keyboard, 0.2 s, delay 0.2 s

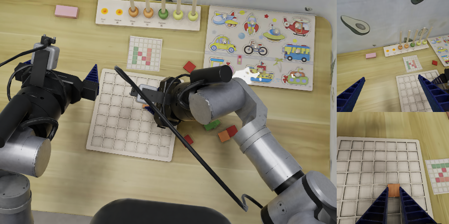R -51 1099 294, -63 76 18, 16 -10 98, 24. L -207 891 329, 22 56 80, 96 0 -26, 103. Camera 1126, 0 97 24, 100 0 0

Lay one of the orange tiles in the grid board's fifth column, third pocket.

R> x11
